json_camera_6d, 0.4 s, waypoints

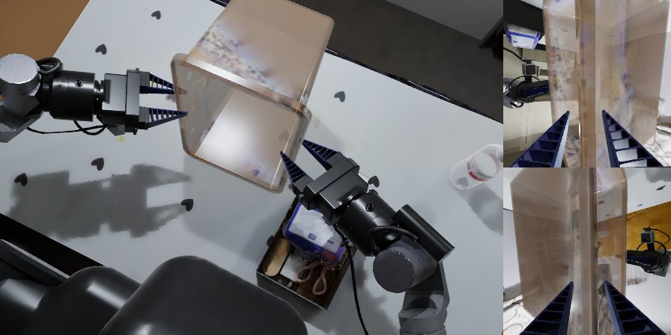R 78 -32 906, -59 -62 52, -80 53 -28, 44. L -132 -122 931, 95 5 31, -7 -92 38, 45. Camera 1105, 0 -24 -97
{"right": {"position": [0.078, -0.032, 0.906], "rotation": [0.103, 0.579, 0.809, -0.800, 0.532, -0.279], "gripper": 0.044}, "left": {"position": [-0.132, -0.122, 0.931], "rotation": [-0.309, 0.384, 0.870, -0.074, -0.922, 0.380], "gripper": 0.045}}

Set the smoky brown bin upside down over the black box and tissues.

{"right": {"position": [0.085, -0.030, 0.897], "rotation": [0.343, 0.622, 0.704, -0.658, 0.694, -0.292], "gripper": 0.045}, "left": {"position": [-0.140, -0.128, 0.923], "rotation": [-0.565, 0.218, 0.795, 0.131, -0.928, 0.348], "gripper": 0.045}}
